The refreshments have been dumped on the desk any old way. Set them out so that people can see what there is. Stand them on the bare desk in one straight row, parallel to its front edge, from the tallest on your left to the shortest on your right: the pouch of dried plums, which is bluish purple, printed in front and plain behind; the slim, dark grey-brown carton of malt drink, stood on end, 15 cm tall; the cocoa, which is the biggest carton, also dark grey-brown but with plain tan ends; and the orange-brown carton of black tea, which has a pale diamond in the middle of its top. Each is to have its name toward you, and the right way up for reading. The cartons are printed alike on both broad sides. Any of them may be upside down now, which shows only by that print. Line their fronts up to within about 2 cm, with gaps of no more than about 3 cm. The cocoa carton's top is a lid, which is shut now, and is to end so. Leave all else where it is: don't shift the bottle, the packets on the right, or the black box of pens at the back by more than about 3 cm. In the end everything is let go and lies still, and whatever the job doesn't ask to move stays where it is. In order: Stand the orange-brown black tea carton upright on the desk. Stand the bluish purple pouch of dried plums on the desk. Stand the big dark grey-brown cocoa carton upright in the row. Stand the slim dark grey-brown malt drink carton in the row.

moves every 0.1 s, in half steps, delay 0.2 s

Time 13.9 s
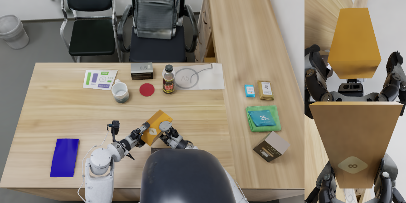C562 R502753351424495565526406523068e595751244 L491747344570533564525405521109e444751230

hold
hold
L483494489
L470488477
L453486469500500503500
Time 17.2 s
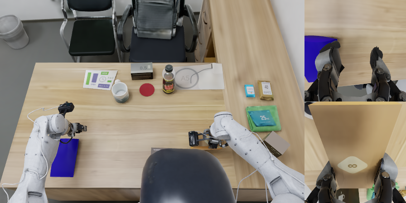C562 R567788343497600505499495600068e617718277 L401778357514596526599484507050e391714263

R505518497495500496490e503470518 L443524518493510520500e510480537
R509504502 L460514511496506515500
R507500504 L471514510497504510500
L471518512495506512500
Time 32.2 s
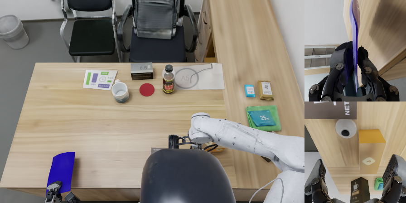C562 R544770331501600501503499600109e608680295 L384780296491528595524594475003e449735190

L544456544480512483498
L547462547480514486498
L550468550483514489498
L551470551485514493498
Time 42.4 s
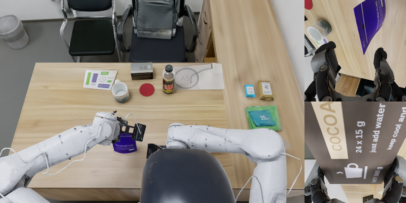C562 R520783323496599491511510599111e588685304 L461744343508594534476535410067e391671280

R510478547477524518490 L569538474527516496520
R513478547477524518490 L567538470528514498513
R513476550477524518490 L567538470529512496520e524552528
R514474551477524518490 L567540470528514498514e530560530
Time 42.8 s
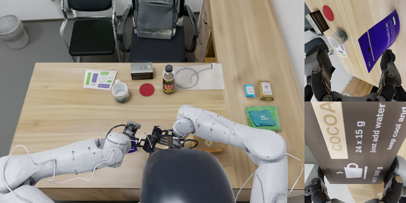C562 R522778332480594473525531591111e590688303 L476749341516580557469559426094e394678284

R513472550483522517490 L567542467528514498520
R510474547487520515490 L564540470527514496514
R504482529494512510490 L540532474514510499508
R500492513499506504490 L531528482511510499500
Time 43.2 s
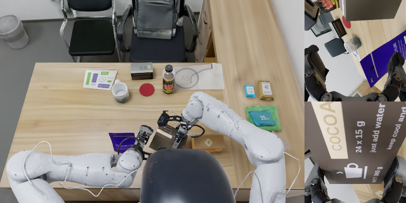C562 R524773341465587465534547582111e590691303 L490754337524564573465576445119e400687289

R497496500 L533520489517510499500
R497496500e495482503 L533526483514510502500
R497496500e491478505 L524522487510508501500
R500496503 L519518495506506500500
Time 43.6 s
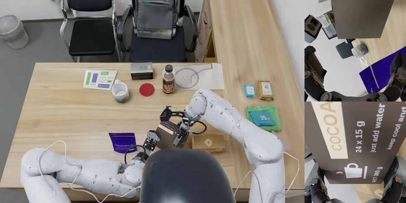C562 R525772343462586465536548580111e590692303 L495757335529556578463581455120e404692292

R499496502 L516516500506504500500
L516514500506504500500e510522501
L511516499504504501500e508522499
L512514502
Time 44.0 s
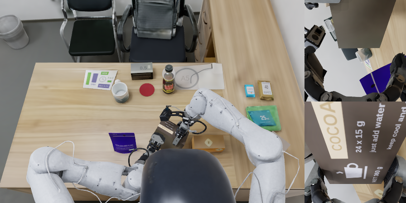C562 R525772343462586466535548580111e589689304 L499759335533551580462584462120e407696293

Re489484504 L514512502503502500500
Re489484504 L514510502503504500500
L506508500
L501506498
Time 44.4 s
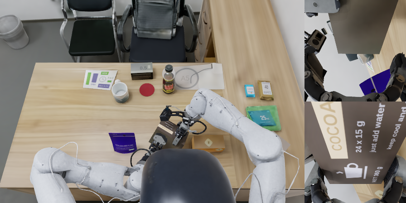C562 R524772343462586465535548580111e589688304 L502761335535549580462585465120e409698294

L501504498
hold
hold
hold
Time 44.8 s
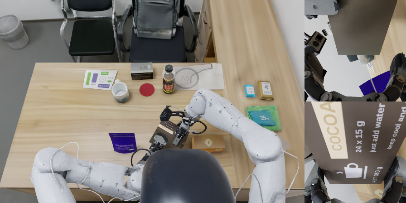C562 R525772343462586465535548580111e588687304 L502762335535548580462586465120e409699294

hold
hold
hold
hold
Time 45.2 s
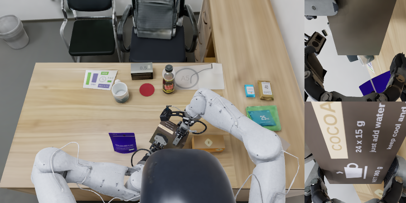C562 R525772343462586465535548580111e588687304 L502762335535549580461585465120e410699294

L508516515502498501500
L514528527
L511524525503498500500
L509516523
L510514522
L510510522
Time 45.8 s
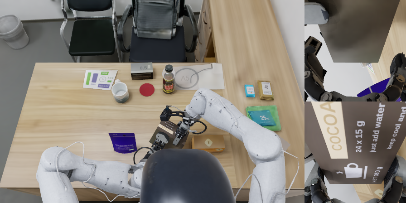C562 R525772343462586465535548580111e588687304 L504766339534548581461586466120e413701295

L509506518
L507506514
L505506512e503512497
L507506514e503512497
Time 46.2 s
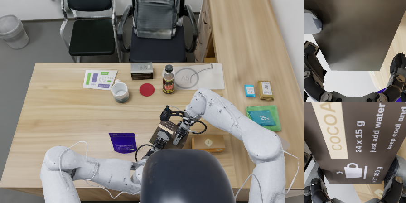C562 R525772343462586465535548580111e588687304 L506769343534548581461586466120e415703296

L506504515
L504502511
L503502505500500500460
L503500503498500499460
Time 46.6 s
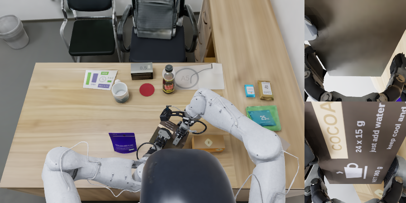C562 R525772343462586465535548580111e588687304 L507770345534548581461586466120e416704296

L502502501498500499460
L500502500500500500460
L500500500500500500460
hold
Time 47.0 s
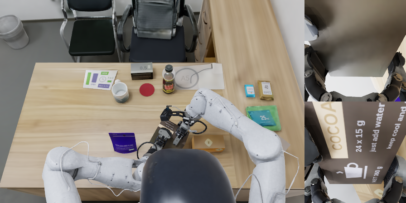C562 R525772343462586466536548580111e588687304 L507770346534547581461586466113e416704296

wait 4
R497500500499500502514
R497500500499500502510
R498500499500500500509
R506506500
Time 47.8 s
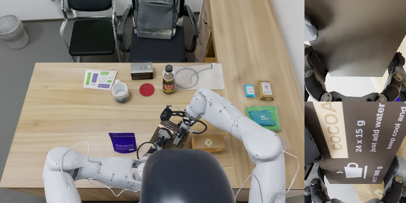C562 R524771343462586465535548580114e588687304 L507770346534548581461586466113e416704296

R507504501 L500496503
R507504501 L500496503
R506504500 L500496503
R515486504 L500496503
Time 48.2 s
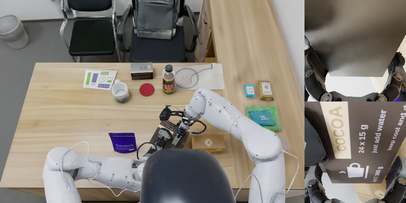C562 R524771343462586465535548580120e588687304 L507771346534548581461585466113e416704296

R522470511 L500496503
R538458514
R551458511
R561464505 L496504502492494501490
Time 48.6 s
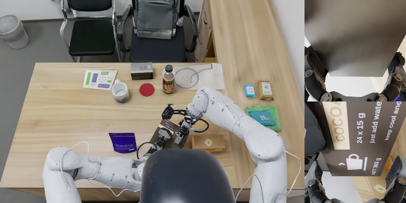C562 R528768344462586465535548580120e590685304 L507770346534548581461586466113e416704296

R562470500 L495508503482488500490
R565476497 L497506503475484502490
R568482494e535476483 L502506504472482502490
R569486493500500497500e534476481 L505504504472482502490
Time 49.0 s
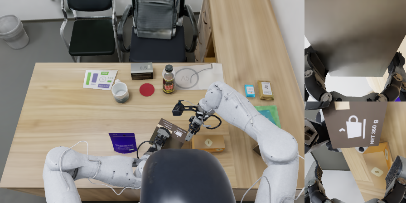C562 R540762345462586465535548580120e597681301 L506772346529556578463581455113e417704296

R572486492 L505506504470484501490
R569486493501502496500 L507506504470484501490
R569488493501504496500 L509506505471484504490
R567488491502504494500 L513506503471484504490
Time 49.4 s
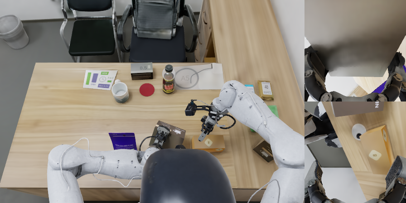C562 R556759343464587465537547580120e606678296 L505775346517574565470566432113e421703298

R570490491504506493500 L513506503469484503490
R569490493505508491500 L513508503469484503490
R570490494503508490500e526474475 L512508505471484504490
R569490493503508490496e523470475 L516510503469484503490
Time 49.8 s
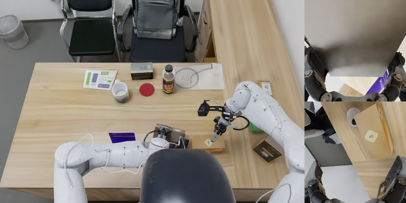C562 R568757342467589468542544580120e612675292 L507777346509586550476550417113e427703301

R570492494505508488495 L519510503469484503490
R570494494506510487495 L520510504469484503490
R568494494507510485500 L522512505468486504490e562478516
R568494494507510485500 L526516506466486503490e571474515
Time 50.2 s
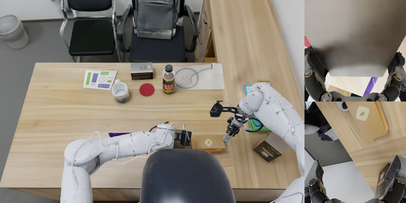C562 R582756340473592472550538578116e618671286 L509779346502596530486529406113e436703303

R568494494506510487500 L527516512471486504490
R569494495507510488500e518478473 L520526507476488503490
R569496495509510486500e516478472 L517532501483492501490
R571496497509510486495 L508528496489496501490e537494500
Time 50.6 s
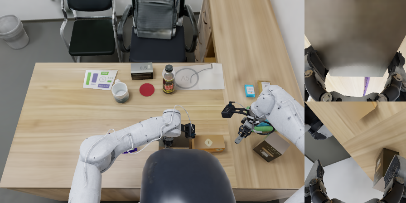C562 R598755339481596479560528575114e623669279 L514783348497600506496506400113e450701305

R569498498509508489495 L507518495493498499490e524486502
R569498498509508489500 L500506500
R568500500509508489500
R567500501511508491500 L504502495
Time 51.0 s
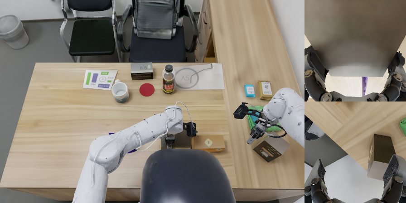C562 R613755339490599486566517573110e627667274 L515786348497600501499501400113e456700304

R565502500512508492500 L504502495
R540500499507504495500 L504502495e507484504
R531504500505502497500e502492491 Le507480504
R536504504507502495500e502492491 L497500503
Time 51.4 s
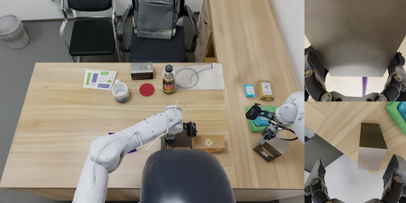C562 R625755338495600493570508570110e631668269 L516787347498600500498500400113e456699305

R541504501505504494500
R528502500504504498500
R520506501504502498500
R514510502
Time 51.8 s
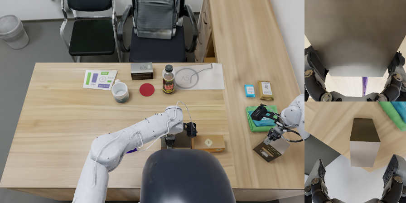C562 R632756339498600496572504569110e631668267 L516786347497600501498500400113e457698305

R511510499503502500500 Le507482504
R511510499 Le507482504
R511510499501502498500 L495498503
R513510500
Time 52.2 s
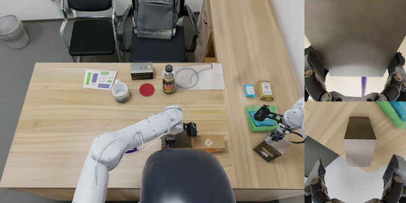C562 R634758339499600498572502569110e632669266 L516787347498600500498500400113e457696305

R510510501
R506506500
hold
hold
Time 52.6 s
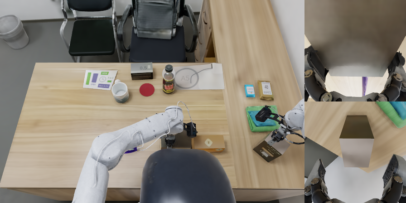C562 R637760339500600499573501568110e632670266 L516786347497600500498500400113e457696306

hold
hold
hold
R502526501503502497500
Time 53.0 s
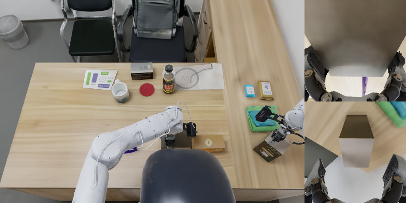C562 R637760339500600499573501568110e632670266 L516786347497600500498500400113e457695306

R503546503
R501544496
R503536497
R500532500
R500530500
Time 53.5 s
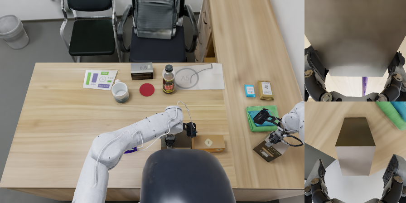C562 R637767339501600500573499568110e632672268 L516786347497600500498500400113e457695306

R500522500
R500518500500500500481e503512500
R500516500500500500481e503512500
R501516498500502500488
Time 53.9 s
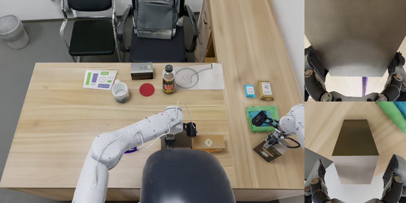C562 R637772339501600500573499568107e631674269 L516786347497600500498500400113e457695306

R502514501
R502512501500500500460
R499510502500500500460
R499506502500500500460
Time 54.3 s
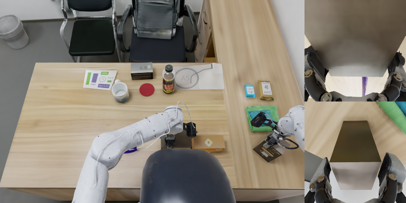C562 R637775339501600500574500568086e631675270 L516786347497600500498500400113e457695306

R499504502503500500460
R500502500503500500460
R500500500500502500460
hold
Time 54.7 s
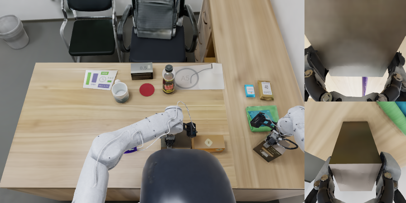C562 R637776339501600500573499568077e631676270 L516786347497600500498500400113e457695306

hold
hold
hold
L500500500500500500514
